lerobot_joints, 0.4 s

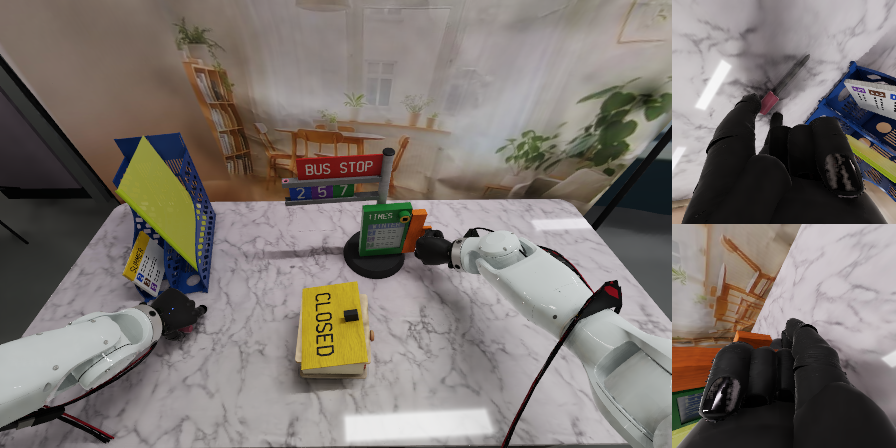R joints -50 -54 37 -51 -149 -5 -38, 619 -277 61, 59 -25 -76, -29 -95 9, 1, tips 26 -132 189, 23 -145 188, -3 -121 122, 12 -123 89, 27 -118 103. L joints 63 -16 -19 -99 52 7 -9, 393 355 19, -4 0 -100, 100 -4 -4, 29, tips -14 117 217, -20 155 200, -22 118 121, -8 119 114, 8 117 107. Camera 90 -12 704, 68 0 -73, 0 -100 0
{"right_j1.pos": -49.5, "right_j2.pos": -53.7, "right_j3.pos": 37.4, "right_j4.pos": -51.4, "right_j5.pos": -148.7, "right_j6.pos": -4.7, "right_j7.pos": -38.3, "right_grip.pos": 1, "right_thumb_x.pos": 26.5, "right_thumb_y.pos": -132.3, "right_thumb_z.pos": 188.8, "right_index_x.pos": 22.8, "right_index_y.pos": -145.0, "right_index_z.pos": 187.7, "right_middle_x.pos": -2.7, "right_middle_y.pos": -121.3, "right_middle_z.pos": 121.6, "right_ring_x.pos": 12.2, "right_ring_y.pos": -122.9, "right_ring_z.pos": 88.8, "right_little_x.pos": 27.4, "right_little_y.pos": -118.5, "right_little_z.pos": 103.0, "left_j1.pos": 62.5, "left_j2.pos": -16.4, "left_j3.pos": -19.4, "left_j4.pos": -99.1, "left_j5.pos": 52.0, "left_j6.pos": 7.5, "left_j7.pos": -9.4, "left_grip.pos": 31, "left_thumb_x.pos": -14.1, "left_thumb_y.pos": 117.3, "left_thumb_z.pos": 217.2, "left_index_x.pos": -19.9, "left_index_y.pos": 154.6, "left_index_z.pos": 200.2, "left_middle_x.pos": -22.0, "left_middle_y.pos": 118.1, "left_middle_z.pos": 120.7, "left_ring_x.pos": -7.9, "left_ring_y.pos": 118.6, "left_ring_z.pos": 113.9, "left_little_x.pos": 7.5, "left_little_y.pos": 116.6, "left_little_z.pos": 106.7}

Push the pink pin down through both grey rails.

{"right_j1.pos": -49.7, "right_j2.pos": -54.2, "right_j3.pos": 37.3, "right_j4.pos": -52.5, "right_j5.pos": -148.8, "right_j6.pos": -5.9, "right_j7.pos": -37.2, "right_grip.pos": 1, "right_thumb_x.pos": 26.5, "right_thumb_y.pos": -132.3, "right_thumb_z.pos": 188.9, "right_index_x.pos": 22.8, "right_index_y.pos": -145.0, "right_index_z.pos": 187.7, "right_middle_x.pos": -2.7, "right_middle_y.pos": -121.3, "right_middle_z.pos": 121.6, "right_ring_x.pos": 12.2, "right_ring_y.pos": -122.9, "right_ring_z.pos": 88.8, "right_little_x.pos": 27.4, "right_little_y.pos": -118.5, "right_little_z.pos": 103.0, "left_j1.pos": 63.2, "left_j2.pos": -17.4, "left_j3.pos": -18.9, "left_j4.pos": -96.8, "left_j5.pos": 52.3, "left_j6.pos": 7.2, "left_j7.pos": -7.8, "left_grip.pos": 28, "left_thumb_x.pos": -14.1, "left_thumb_y.pos": 117.2, "left_thumb_z.pos": 217.2, "left_index_x.pos": -19.9, "left_index_y.pos": 154.6, "left_index_z.pos": 200.3, "left_middle_x.pos": -22.1, "left_middle_y.pos": 118.2, "left_middle_z.pos": 120.6, "left_ring_x.pos": -7.9, "left_ring_y.pos": 118.6, "left_ring_z.pos": 113.9, "left_little_x.pos": 7.6, "left_little_y.pos": 116.6, "left_little_z.pos": 106.7}
